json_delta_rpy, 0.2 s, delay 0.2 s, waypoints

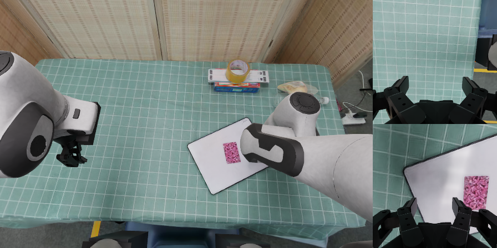R 403 -300 88, -1 -1 -100, -15 99 -1, 57. L 327 253 300, -2 1 -100, -100 1 2, 85. Camera 153 -25 863, 39 1 -92, 3 -100 0

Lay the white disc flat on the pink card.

{"right": {"position": {"x": -46.2, "y": -141.3, "z": 0.0}, "rotation": {"roll": 0.6, "pitch": -0.2, "yaw": 0.6}, "grip": 0.63}}
